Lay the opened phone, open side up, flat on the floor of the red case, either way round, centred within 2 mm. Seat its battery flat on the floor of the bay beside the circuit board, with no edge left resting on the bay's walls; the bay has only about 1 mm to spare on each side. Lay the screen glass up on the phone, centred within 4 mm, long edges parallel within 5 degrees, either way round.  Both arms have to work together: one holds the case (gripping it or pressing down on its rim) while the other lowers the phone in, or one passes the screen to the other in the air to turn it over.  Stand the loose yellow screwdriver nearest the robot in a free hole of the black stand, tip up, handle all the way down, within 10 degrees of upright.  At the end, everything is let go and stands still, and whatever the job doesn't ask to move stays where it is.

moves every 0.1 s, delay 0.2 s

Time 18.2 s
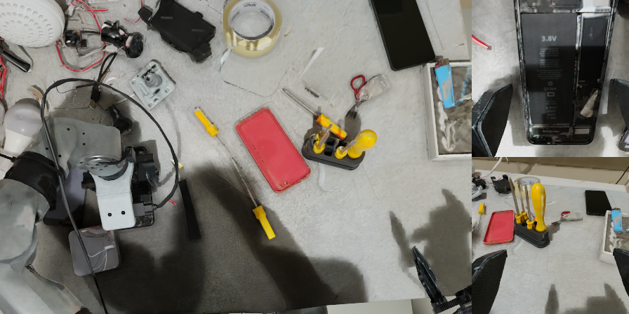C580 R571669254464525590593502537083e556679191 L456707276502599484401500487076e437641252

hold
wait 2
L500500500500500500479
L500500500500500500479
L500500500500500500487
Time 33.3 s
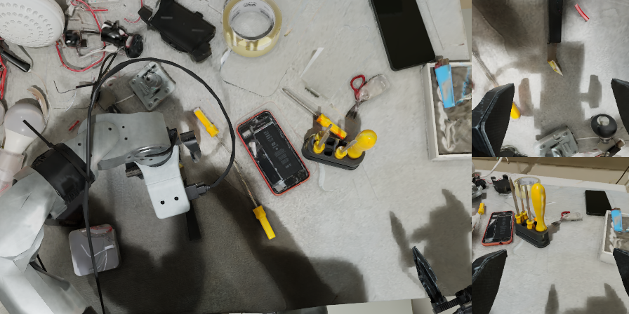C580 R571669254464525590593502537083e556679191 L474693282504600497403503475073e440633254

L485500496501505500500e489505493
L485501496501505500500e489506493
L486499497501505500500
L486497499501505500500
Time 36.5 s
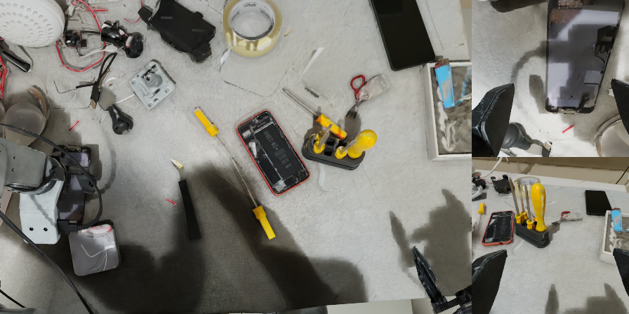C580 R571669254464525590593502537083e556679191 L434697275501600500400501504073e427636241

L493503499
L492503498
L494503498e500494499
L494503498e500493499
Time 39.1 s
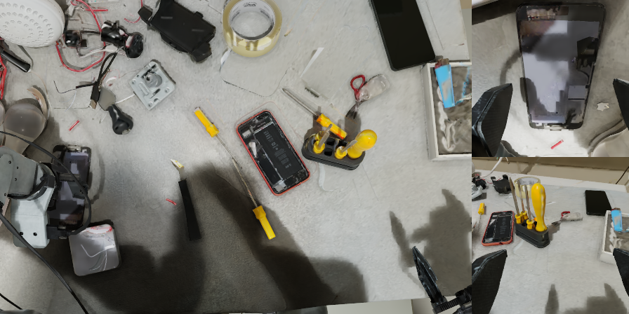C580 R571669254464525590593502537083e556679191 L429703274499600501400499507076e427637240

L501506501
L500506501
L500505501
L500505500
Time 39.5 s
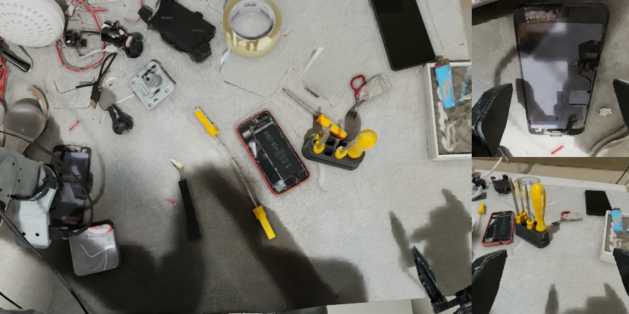C580 R571669254464525590593502537083e556679191 L429705274499600501400499507076e427637240

L500505500
L500505500
L500505501
L500504501
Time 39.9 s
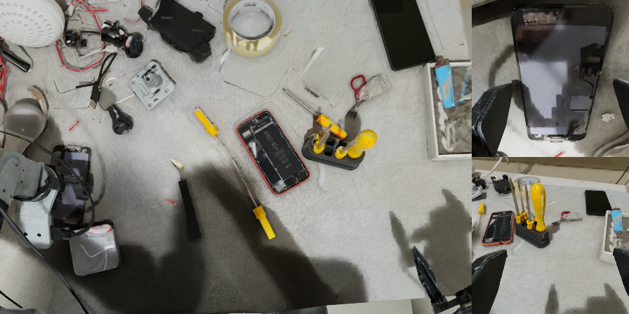C580 R571669254464525590593502537083e556679191 L429707274499600501400499507076e427638240

L500504501
L499502500
hold
hold
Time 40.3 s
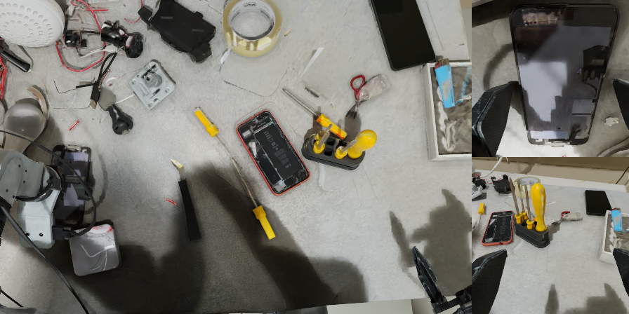C580 R571669254464525590593502537083e556679191 L429708274500600501400500508076e427639240

hold
L499501500500500501480
L500501500500500501480
L500501499499500500488
L500501499499500500491
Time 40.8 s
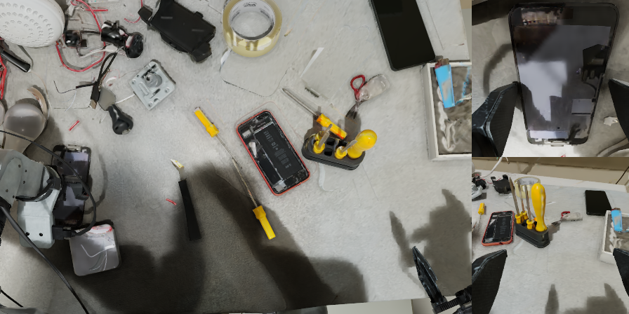C580 R571669254464525590593502537083e556679191 L429708274499600501400499508066e427639240

L500501499499500500492
L500501500500500500492
R496499502503497498500 L502496500500500498490
R492498503506495496500 L505490499499500497490
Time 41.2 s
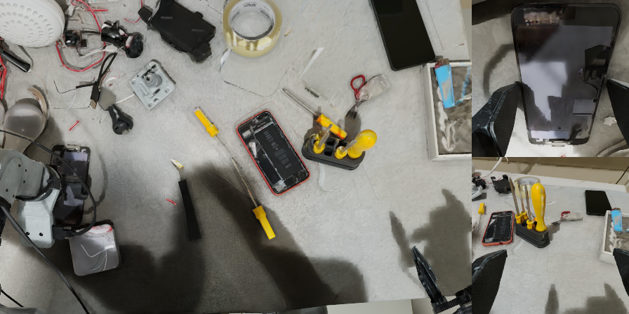C580 R571669254464525590593502537083e555679191 L429708274499600501400499507066e427639240

R489498505508493495500 L509487499499500494490
R488498506509492494500e497498494 L511485499500499492490
R488498506509491493500e499496492 L514485500500499490490
R486497506510490494500 L515485501500500489490
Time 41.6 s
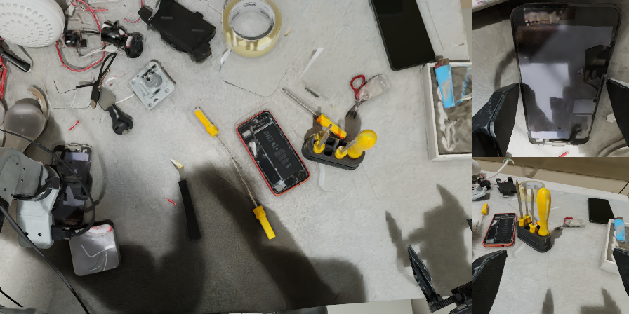C580 R569669255460520589590494542083e554680191 L431705273504600500400504507066e427638240

R486495508511490494500 L517485501500500489490
R486496507511490494500 L514486501500500489490
R486497506510490494500e502498497 L514486501500499489490
R486498505509491494500e504496494 L515486502501499489490
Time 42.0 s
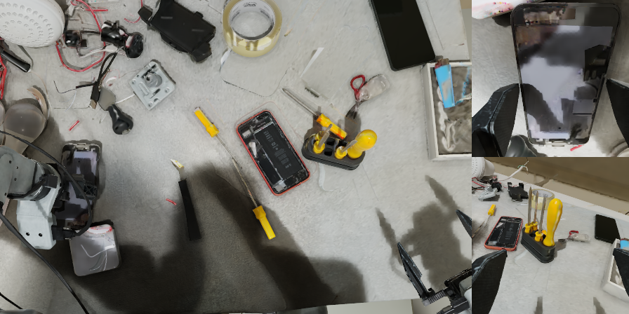C580 R564668257451513586584482551083e554680190 L436702273517599499402517507066e427636240

R485497506510490494500 L515486502501499489490
R485495507511491494500 L516486501501499488490
R486496506510491494500e505499503 L517486501500500488490
R486498505509491494500e507497500 L515487501500500489490
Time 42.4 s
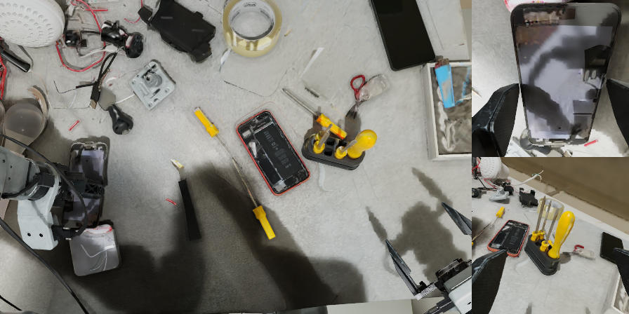C580 R560667259443508582577470557083e555679190 L441698273529596498405529506066e426636239

R486497505510490494500 L516487502500500489490
R486496506511491494500 L517487502501499488490e501492500
R486496506510491494500 L517486502501499488490e501492500
R486498505510491494500e509497504 L517489499500499487490
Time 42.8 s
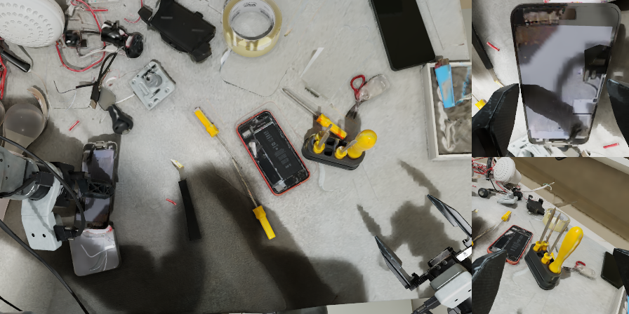C580 R555667260435503576568458560083e557679192 L446695273540592498409540506066e426635239

R486498505509491494500e511495502 L518491497498500487490
R485497505510491494500 L519488500500500487490
R486496505510491495500 L518488500500500488490
R486496506510491494500 L518488501500499487490
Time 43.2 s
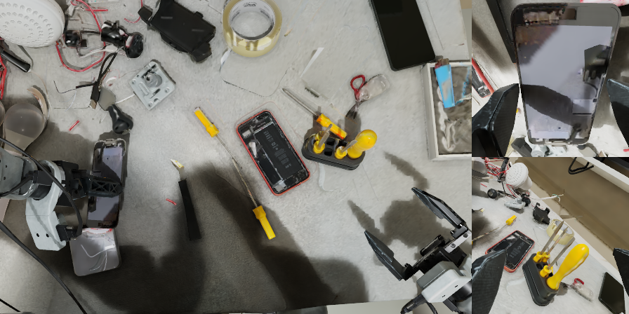C580 R551666262428501569558447562083e559679194 L451692272552585498415552505066e427634239

R486498505509491494500e511496508 L519487501500499486490
R486498505510491494500e514494507 L519486501500500486490
R486498505510491494500 L520486502501500487490
R486496505510491496500 L520486502501500487490
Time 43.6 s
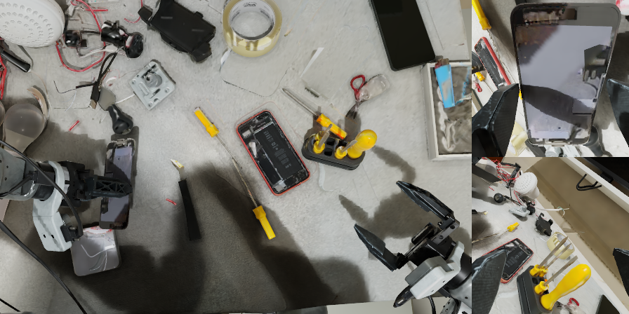C580 R546666264421500561547436561083e561680198 L456689272563578497423563504066e427634239

R487496505510491494500 L520486502501499486490
R487498505509491493500e510496513 L520486501500500486490
R487498505509492493500e512494512 L520485501501500486490
R486497505509492494500 L520485501501500486490
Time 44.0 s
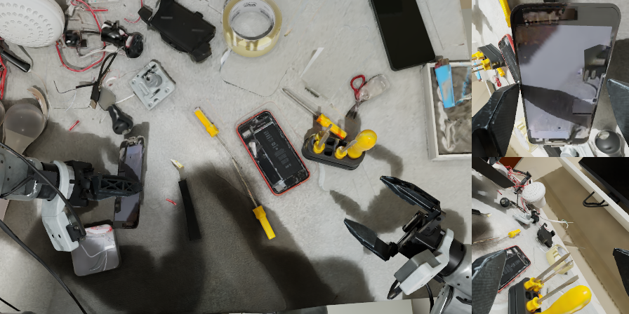C580 R542665265415498553537427558083e563679202 L462687272573569497431573503066e426635239

R486496505510492495500 L521485501501499486490
R486497505510491495500 L520485501500499486490
R487498505510491494500e509495516 L521484501501500485490
R487498505509491494500e511493516 L520485501501500486490
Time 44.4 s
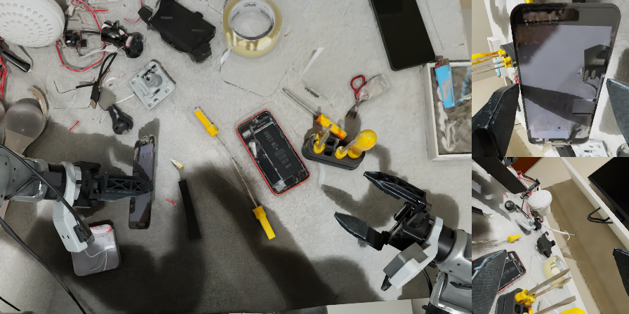C580 R538665267410499544527419552083e566678207 L467684272581559498442581502066e426636239

R487498505509492494500 L520484501501500486490
R486497505509492495500 L520484502500500486490
R487497505510492495500 L520484502501500485490
R486498505509492494500 L520484501501500485490
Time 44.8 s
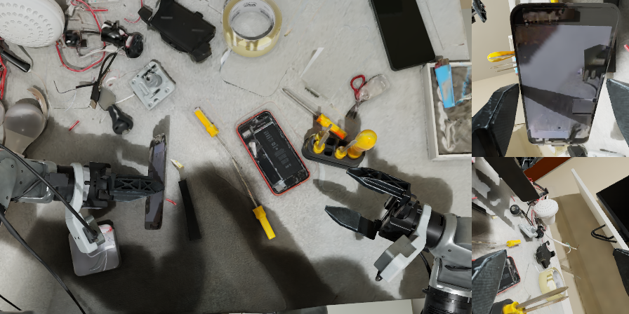C580 R533664268406501535516413546083e568677213 L473681271588547497453588501066e426637239

R487497505509492495500e506492518 L520483501501499485490
R486498505509492494500e507491518 L520483501501500486490
R487498505509492494500 L520483501501500486490
R486497505509492496500 L520483501501500486490
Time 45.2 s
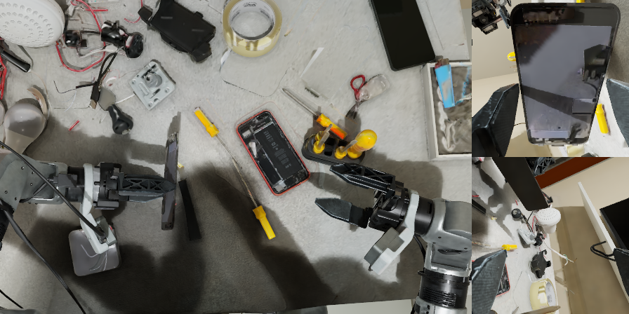C580 R529664270404505526505408538083e568676219 L478679271594535498465594501066e427639240

R487497505509492495500 L519483501500499485490
R487497505509492495500 L519482501500499485490
R486497505509492495500e501491519 L519482502500499485490
R486497505508493495500e501491518 L519482502501500485490
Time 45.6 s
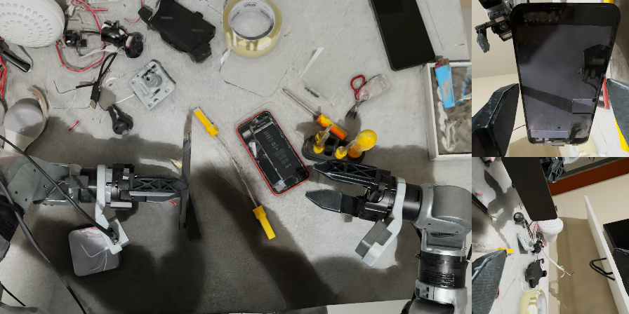C580 R525664271402509518497404529083e568674225 L484676271598522498478598500066e427641241

R487498505508493495500 L519483501501500486490
R487496505508493496500 L517483501501499486490
R491496504506495498500 L512485501501499490490
R491497503505495498500 L511485502501499490490
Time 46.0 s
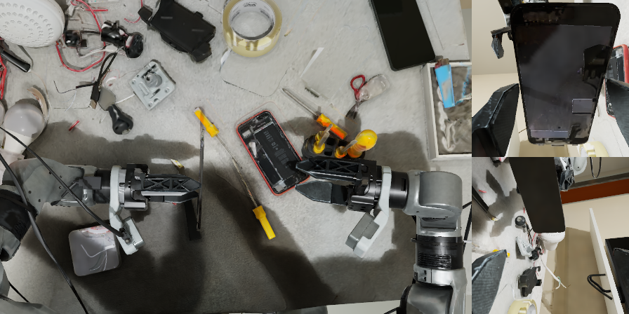C580 R520664272401513511489403520083e568672230 L490674271600509498491600500066e428643242

R491497503505496498500 L512486501500500490490
R490496504506495497500 L513485501500500489490
R491496504506496497500e499493512 L512485501500500490490
R491496504506496498500 L511486502501499491490
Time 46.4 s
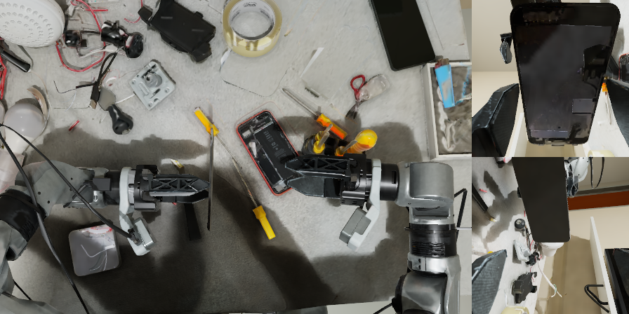C580 R518664273401516507485402515083e566671234 L493672271600501498499600499066e428645243

R492497503505496498500 L510487501501499491490
R493495503504497499500 L508487501501499492490
R493495503504497499500 L508487501501500493490
R493495503504498500500 L508488501500500493490
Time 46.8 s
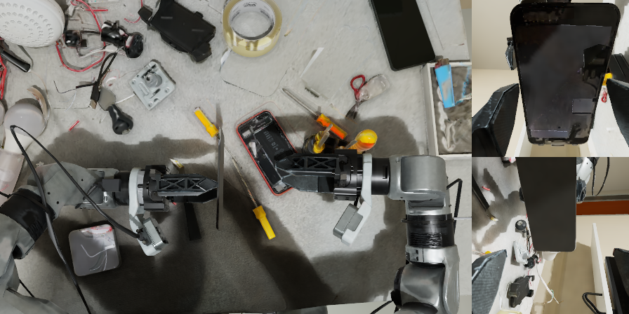C580 R516665274402519503481402510083e566670237 L496670271600494499506600499066e429646244

R494495503504498500500 L507488501500500494490
R494495502503498500500 L506488501500500494490
R495494503503498500500 L506488501501500494490
R494494502503498500500 L507489501501500494490
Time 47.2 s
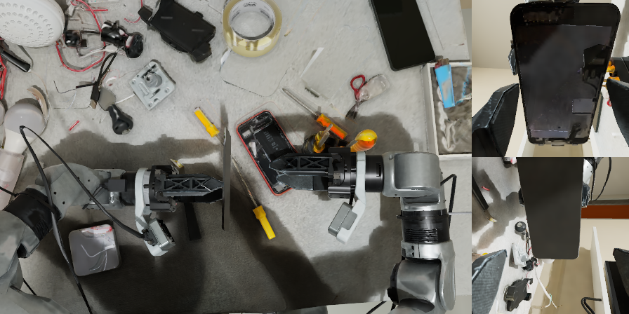C580 R514665274402520502480402507083e565670238 L498669271600490499510600499066e430647245

R494495503503498500500 L507489501500499494490
R493495502504498499500 L507488501500499494490
R493494503504498499500 L507488501500500494490
R494495502504498499500 L507489501501500494490
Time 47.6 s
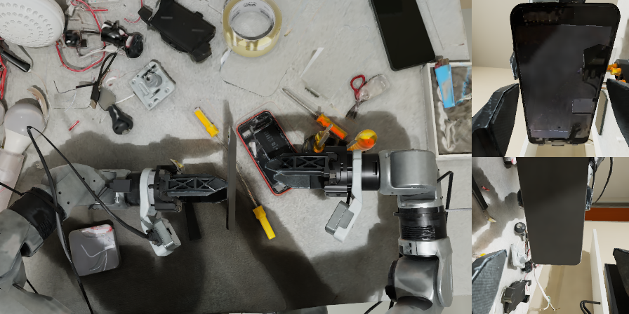C580 R513665274402520501480402506083e564670239 L500669271599487499513599499066e430648245

R494494502504498500500 L506490501500500494490
R494494502503498500500 L505489502500499494490
R495494503503498500500 L505489501500500495490
R496494503 L503489501501500496490
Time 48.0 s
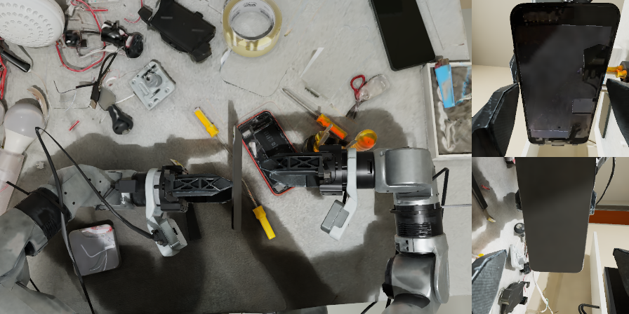C580 R511665274402522500478402504083e563670240 L502668271599484499516599499066e431649246

R497495502 L502491501501500497490
R497494501 L501491501501500497490
R498494501 L501491501501500497490
R498494501 L501491501501500497490
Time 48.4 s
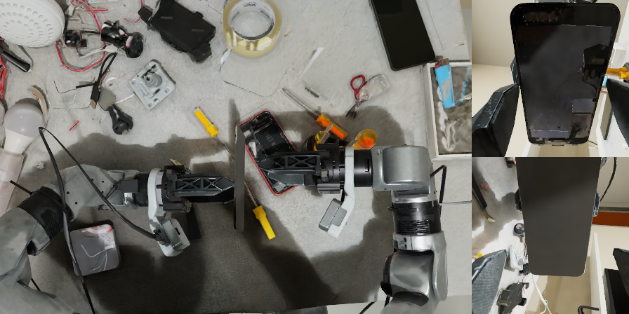C580 R511665275403522499478403503083e562669241 L502668271599483499517599499066e431650246

R498495501 L501492501
R499496501 L501494501
R499498500 L500497500
hold
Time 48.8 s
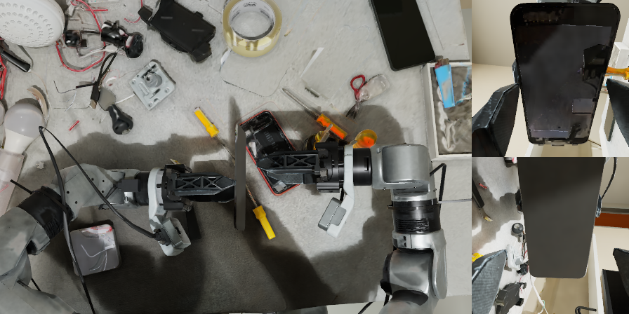C580 R510664275402522499478402501083e562669241 L503666271598481499519598500066e431649246

hold
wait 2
R497499501
R495500502500501501500
R494500502
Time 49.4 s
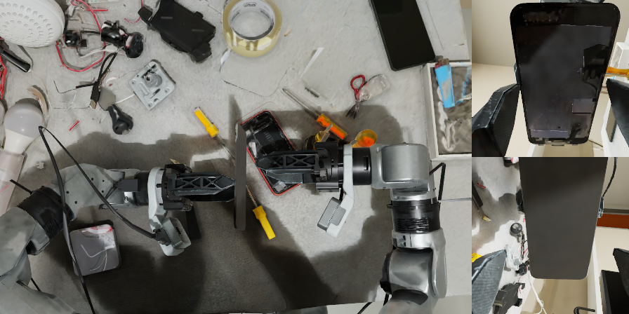C580 R510664275402522499478402501083e562669241 L503665271598480499520598500066e431649246

R495501502
R496502502
R495502502
R495502502
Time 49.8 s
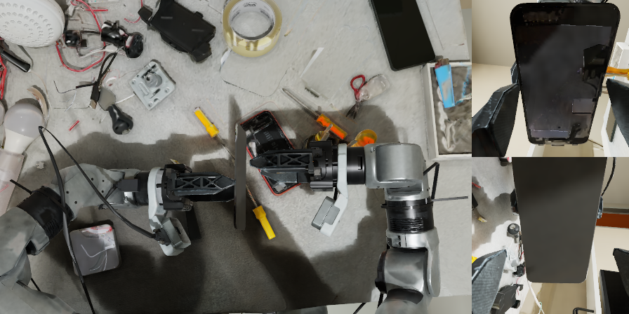C580 R508664275402521499479402501083e560670242 L503665271598480499520598500066e431649246

R495501502
R495501501
R495500501501501499500
R495500501
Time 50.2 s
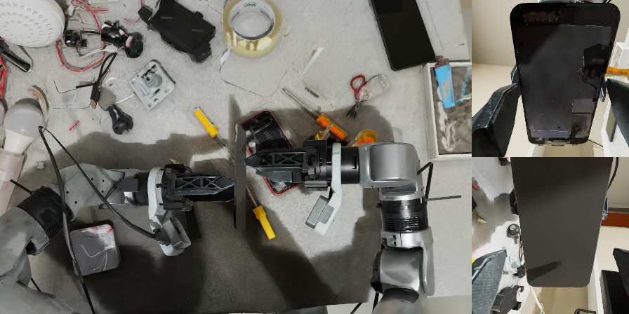C580 R506665276402521499479402502083e559671242 L503665271598480499520598500066e431649246

R495501501
R495503501
R495502501
R496502501
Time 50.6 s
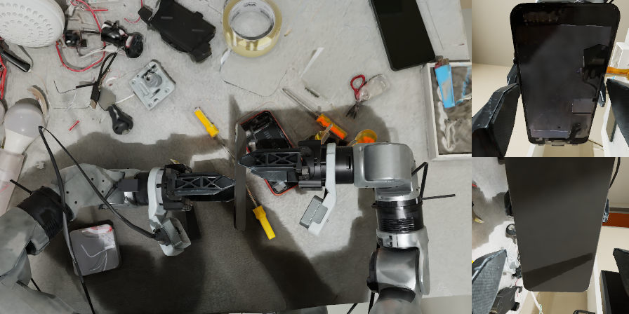C580 R504664276402521500479402501083e558672242 L503665271598480499520598500066e431649246

R497502500
R498501500
hold
hold
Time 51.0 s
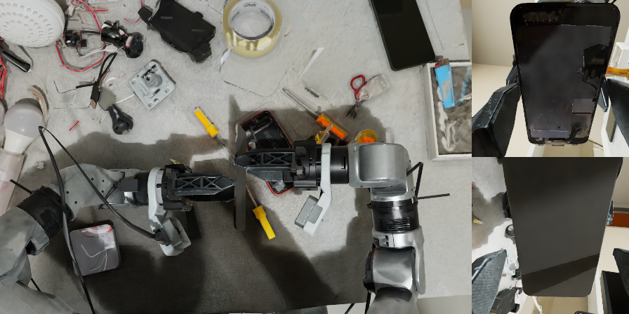C580 R503665276402521500479402501083e557672242 L503665271598480499520598500066e431649246

hold
R500501500500500500474
R500501500500500500474
R500501500500500500485
